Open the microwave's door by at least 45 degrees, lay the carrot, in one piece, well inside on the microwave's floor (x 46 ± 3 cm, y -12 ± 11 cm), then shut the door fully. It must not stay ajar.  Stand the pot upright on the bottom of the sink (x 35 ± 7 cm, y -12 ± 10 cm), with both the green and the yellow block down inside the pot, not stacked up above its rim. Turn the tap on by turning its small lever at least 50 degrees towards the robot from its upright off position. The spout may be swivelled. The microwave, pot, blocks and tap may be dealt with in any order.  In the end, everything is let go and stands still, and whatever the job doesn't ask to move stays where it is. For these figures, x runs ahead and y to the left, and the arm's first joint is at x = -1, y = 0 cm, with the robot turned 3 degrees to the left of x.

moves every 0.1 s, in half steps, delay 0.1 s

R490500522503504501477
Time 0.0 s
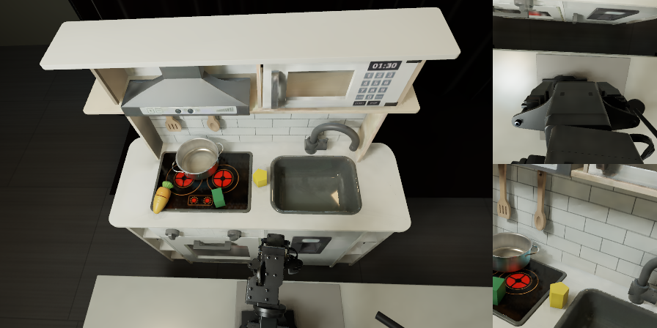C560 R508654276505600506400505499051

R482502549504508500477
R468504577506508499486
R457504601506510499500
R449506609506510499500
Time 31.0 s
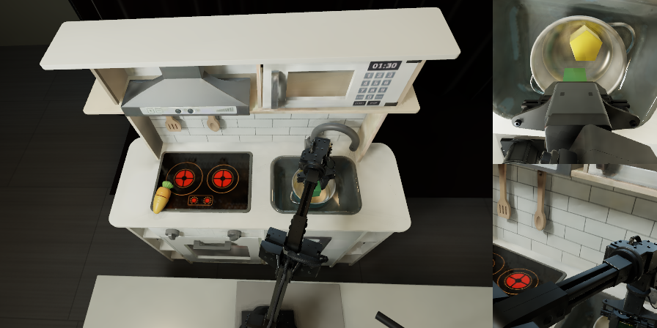C560 R537683334502599485400501492026

R499544498
R500530500
R500524500
R500520500
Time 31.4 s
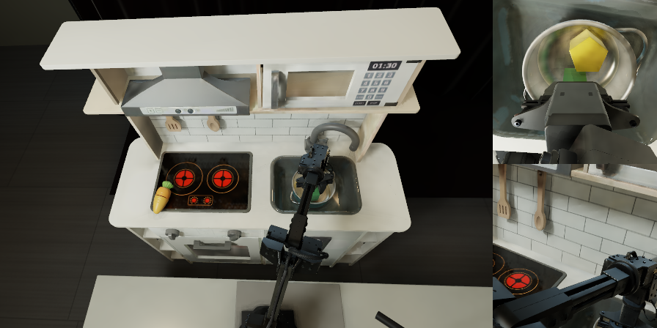C560 R537689334502599484400501491026

R500516500
R499514498
R500512500
R500514500
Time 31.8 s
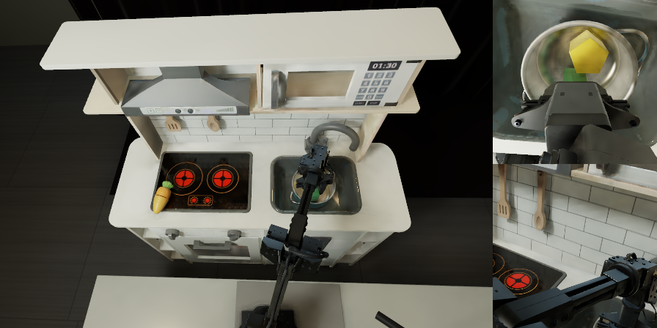C560 R537689334502599484400501491026

R499510498
R500504500
hold
hold
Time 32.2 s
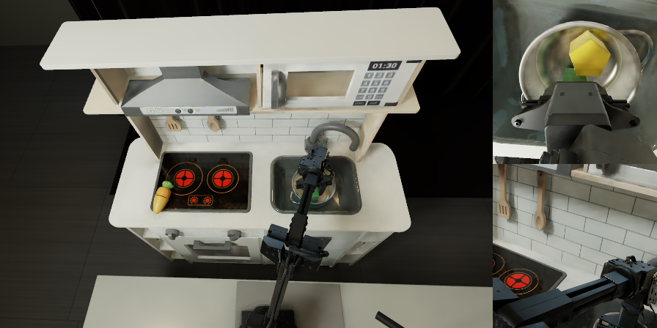C560 R537691333502599484400501491026

R500502500500500500514
R500502500500500500509
R500500500500500500507
hold
hold
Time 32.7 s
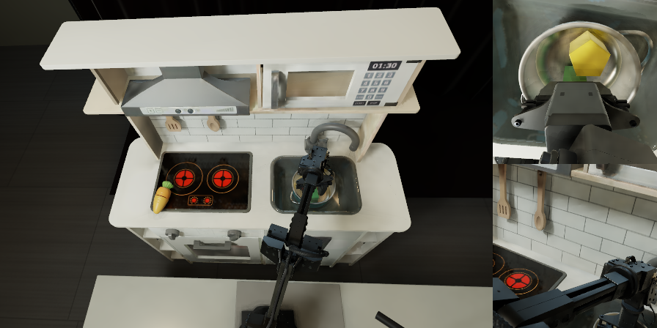C560 R537691334502599484400501491035

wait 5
R500486500
R498472501
R499450503509500501500
R501432502517500504500
R503436512540498507500
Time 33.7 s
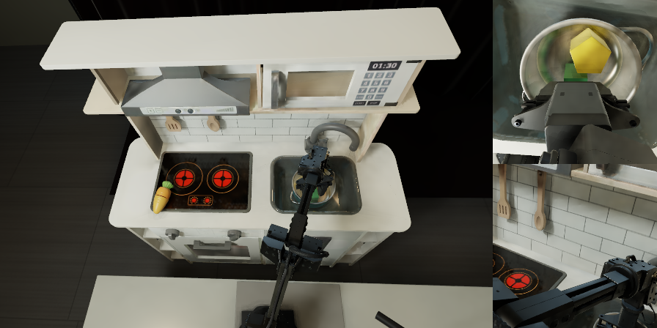C560 R537689333502599484400501492035

R505446517559498510500
R511450526565498509500
R513458525563500510500
R518458536562500508500
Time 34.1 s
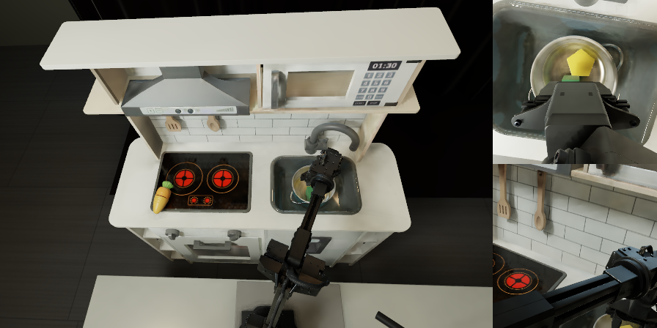C560 R539679338496597522401498490035

R520456541561500506500
R524456555563504504500
R527458562563508504500
R524464561555508500500
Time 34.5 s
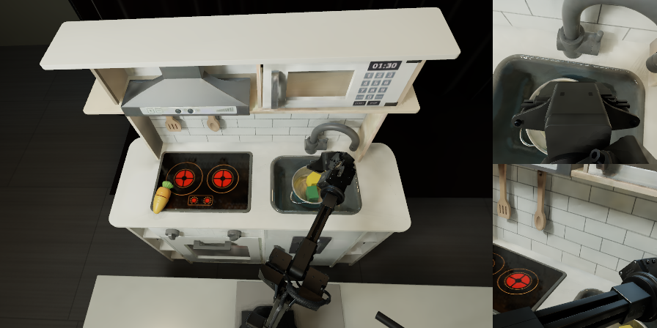C560 R543671349491577563401498489035

R522474556543508499500
R516484541530506500500
R512492532522504499500
R503494518511502500500
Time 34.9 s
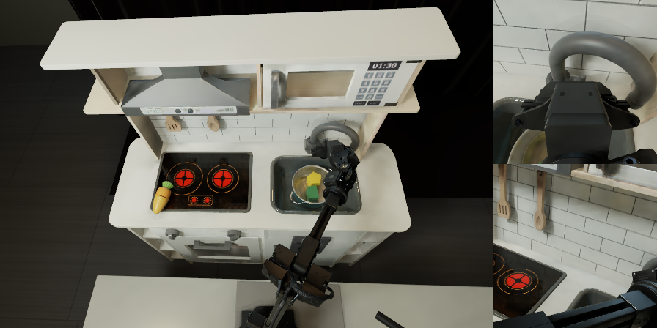C560 R546666359495555583400500494035

R501498506
R499496503
R497494503
R497496503
R498496505
R499496503
R499496503
R499496503
hold
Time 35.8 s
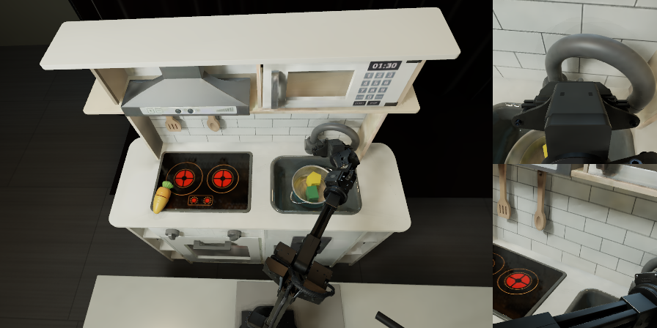C560 R546666360495554584400500494035

hold
hold
hold
R501506513500500500486
R501512522500500500486
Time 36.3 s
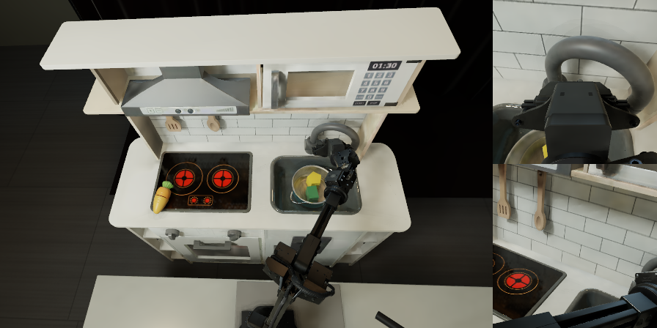C560 R547666360495554584400500494032

R500516524500500500492
R500514520
R497510519
R496510517
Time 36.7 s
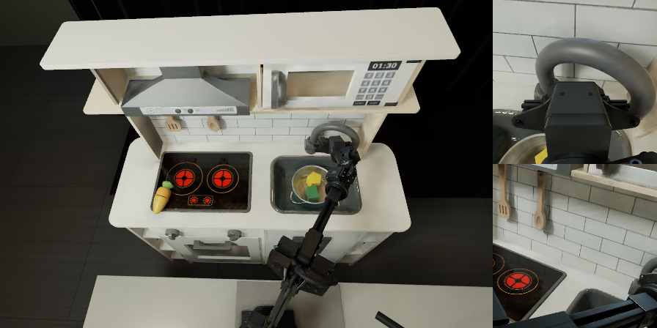C560 R548668364496554584400501495022

R496508517
R496508515
R496508515
R498504510
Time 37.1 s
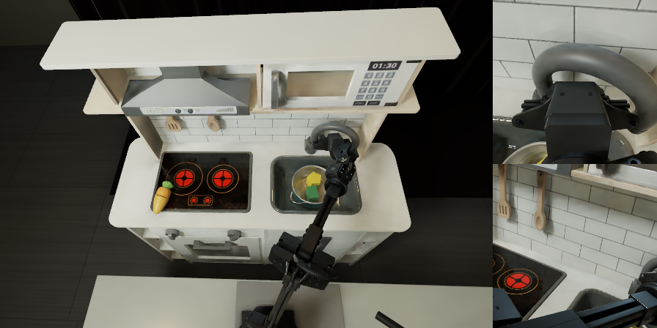C560 R548669367496553585400500495022

R498504505
hold
hold
hold
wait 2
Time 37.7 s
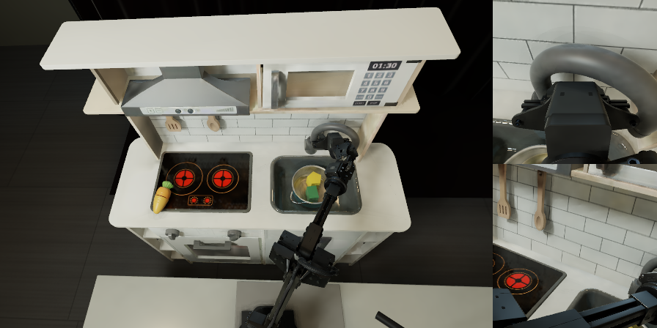C560 R548669367495553585400500495022

hold
hold
R500498500500500500495
R500498500500500500495
R500498500500500500495
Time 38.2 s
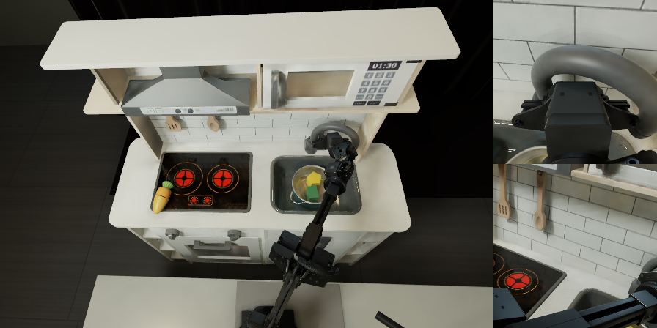C560 R548669368495553585400499495019

R499502498500500500495
R499500498500500500495
R500500500500500500495
R500500500500500500495
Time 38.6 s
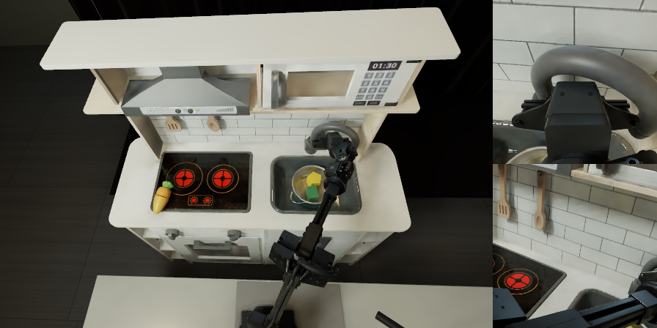C560 R548669368496553585400499495012

R500502500500500500495
R499500498500500500495
R499500498500498500495
R500500500500500500495
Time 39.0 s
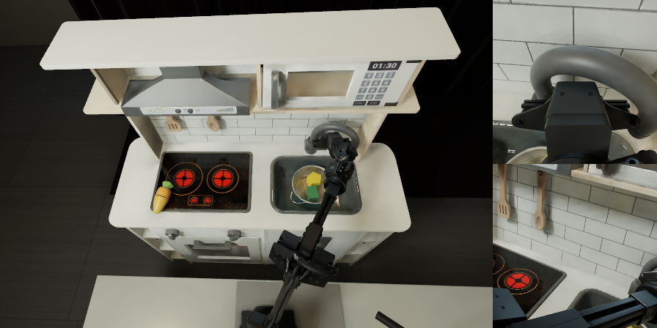C560 R548669368496553585400499496008

R499504492498500501508
R498502486
R500502480
R500510474
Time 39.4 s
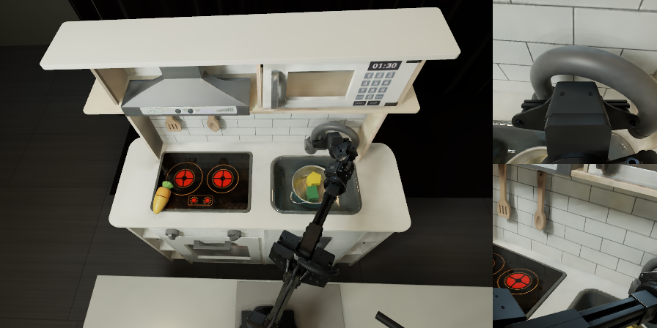C560 R548669367497552585400500496009

R500516470
R500522470
R500524474
R499530478
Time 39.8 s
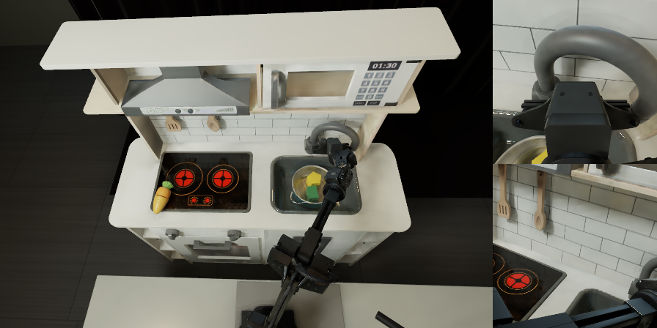C560 R548671364497551586400503495008

R499532483
R498530486
R498528486
R497524488
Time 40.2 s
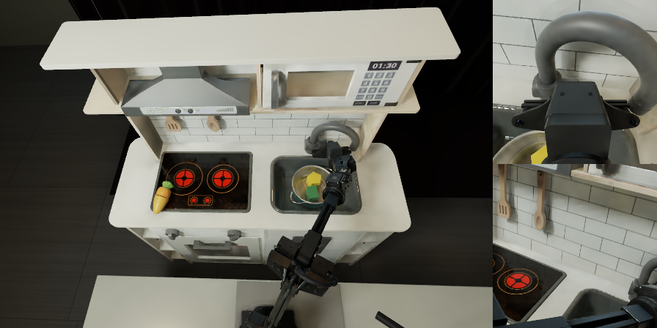C560 R548672363498550587400504495009

R498522490
R498520490
R498520490495500504500
R496520491495500504500
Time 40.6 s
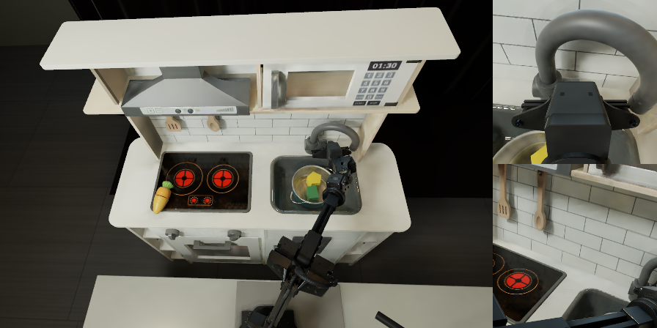C560 R548672363498549587400504495009

R496520491495500504500
R498520490495500504500
R498516494
R498512494
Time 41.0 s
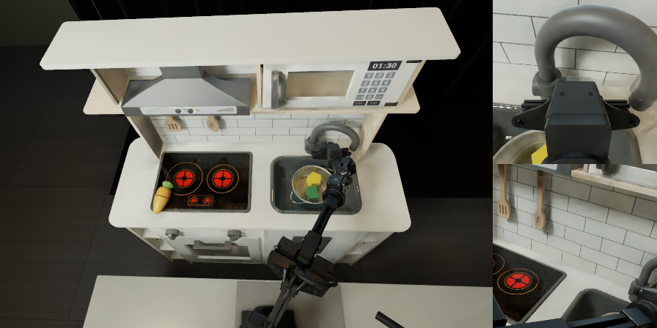C560 R548673362498549587400503496009

R501508497498498501508
R499506498
R499504498
hold
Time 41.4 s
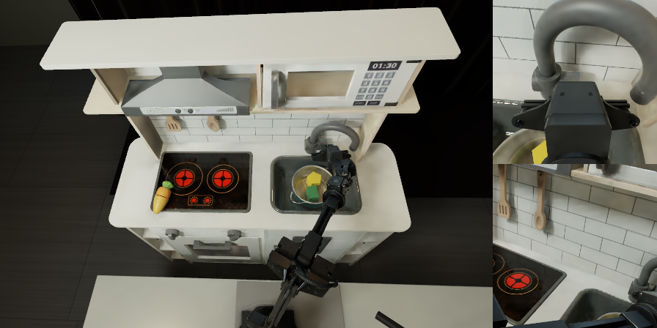C560 R548674361497550587400502496009

hold
hold
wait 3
R498498501500500500514
R498498501500500500513
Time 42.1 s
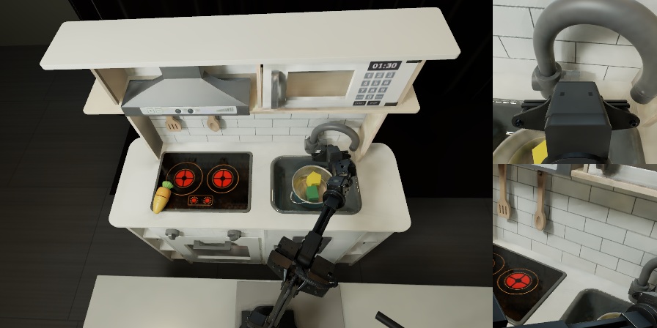C560 R548675361496551586400501496011

R503496501501502497508
R505486502
R503488503
R503490503
R501492502
R503494501
R503496501
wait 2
R501492487500500500512
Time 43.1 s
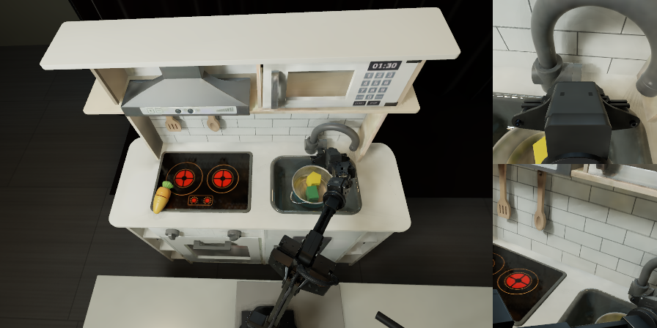C560 R547677361495552585400499495021

R503484472500500500512
R493452453506502499507
R486428436515502500500
R470400436526500500500
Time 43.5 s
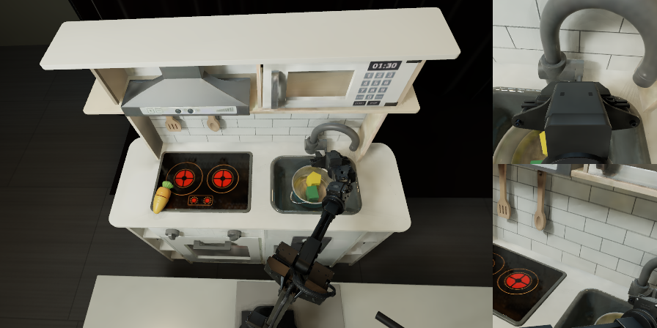C560 R546673355496551586400500495033

R459386441532502499500
R449382452534500498500
R441384460537498499500
R433386470539496500500
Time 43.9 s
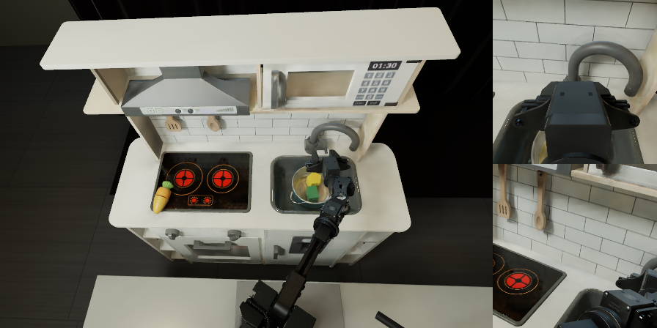C560 R539651343499530595400502498033

R426386475538494501500
R424390480538494501500
R427388481538494501500
R425392487536492502500
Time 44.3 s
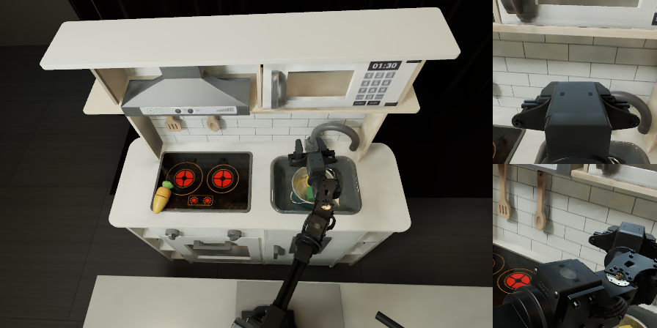C560 R527632340495508600400501495033

R427388492537492504500
R435404502532494504500
R444410507528494503500
R456436510519494503500
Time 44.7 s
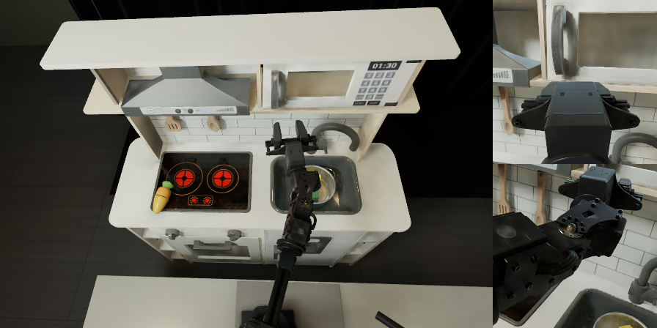C560 R515614339492487599400500492033

R470456511512496502500
R483478507505498502500
R493488503
R497498503
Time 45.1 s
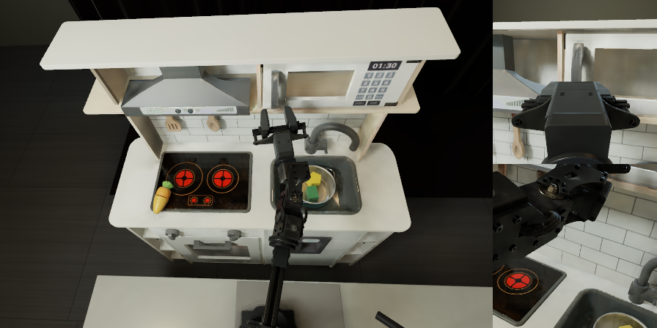C560 R510606339489479597401501489033

hold
hold
hold
hold
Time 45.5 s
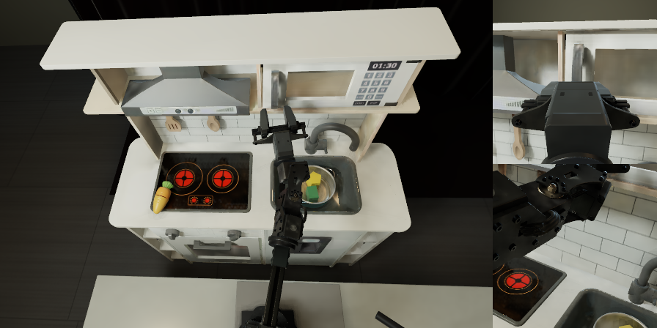C560 R509605339490478597401500489033

hold
hold
R501496513
R501494523
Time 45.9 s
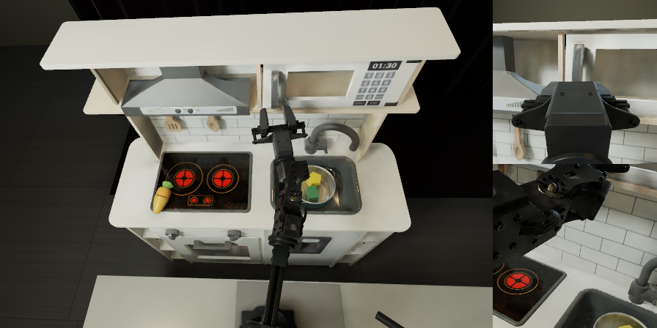C560 R509605340490478597401500489033

R500496524
R501500522
R499500518
R500498515
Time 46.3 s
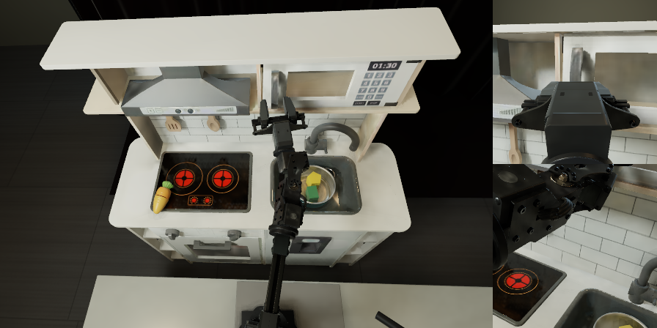C560 R510604344490478597401500490033

R500498515
R500498515
R498500512
R499502507
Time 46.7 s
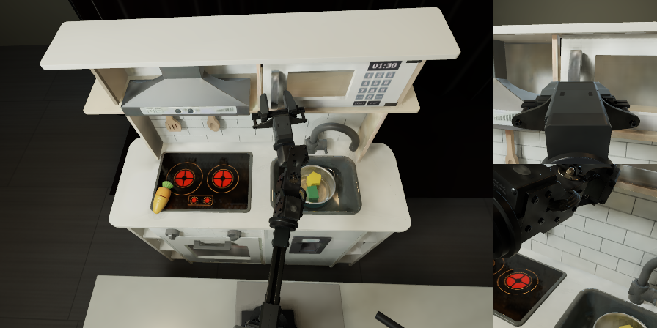C560 R510603347490478597401500490033

hold
hold
hold
hold
hold
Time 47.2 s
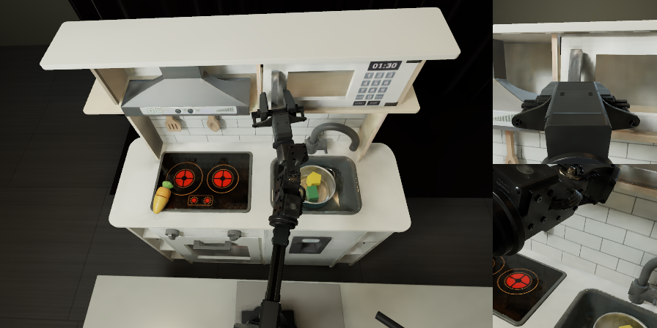C560 R509603348490478597401500490033

R499500498501500502495
R500500500500500500495
R500500500500500500492
R500500500500500500492
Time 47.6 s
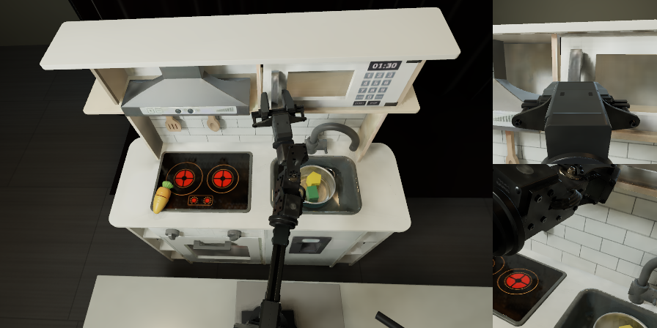C560 R509603348490478597401500489027

R500500500500502500492
R500500500500500500492
R500500500500500500492
R500500500500500500492
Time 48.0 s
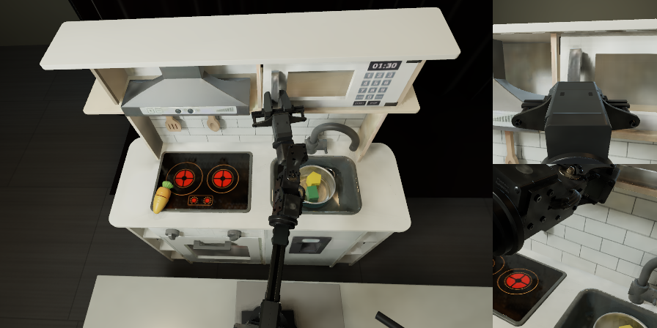C560 R509603348490478597401499490017

R502500499500500500493
R500500500500500500495
R499498498500500500495
R502500480504494500506
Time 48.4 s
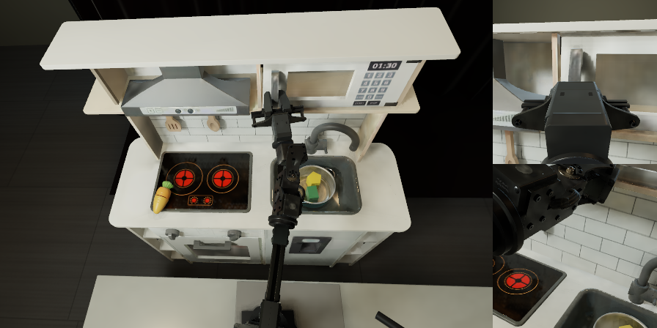C560 R509603348490478597401500490016

R505500461507488501500
R506498434511478500500
R514498416513474501500
R521500408514474503500
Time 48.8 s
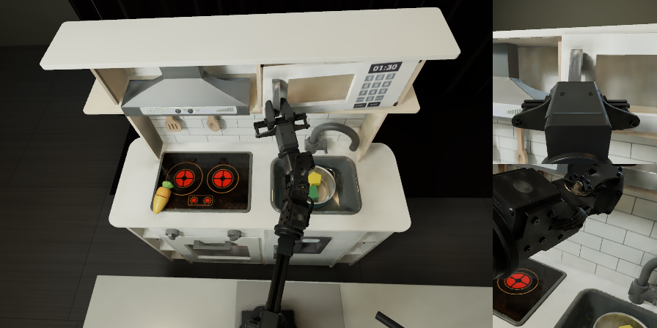C560 R510603340479473594402500479016

R528500408512476502500
R534502411512476502500
R539502414515476504500
R545504417515476504500
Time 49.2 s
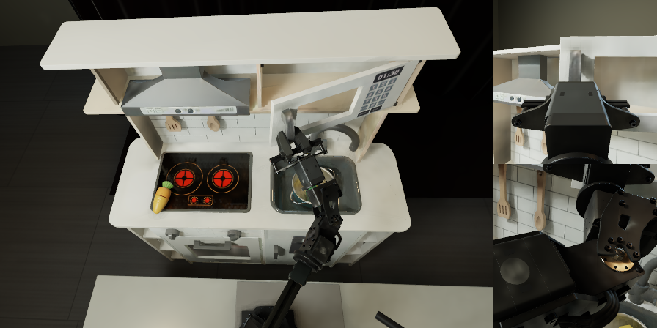C560 R514603324461465585409501458015

R551506421515476504500
R558506427507476501500
R563508434499476498500
R561510443497480497500
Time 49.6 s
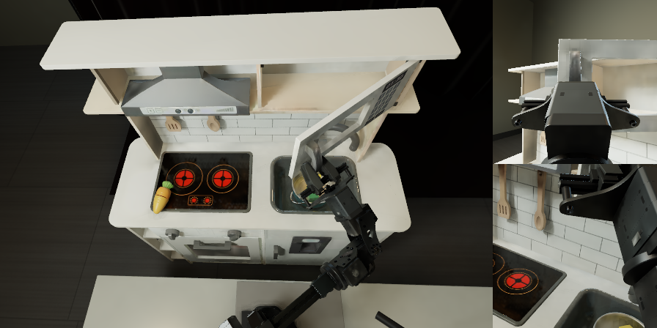C560 R524604309447456572419501441014

R556508454497484497500
R542508467497488499500
R531506476499494498500
R518504486
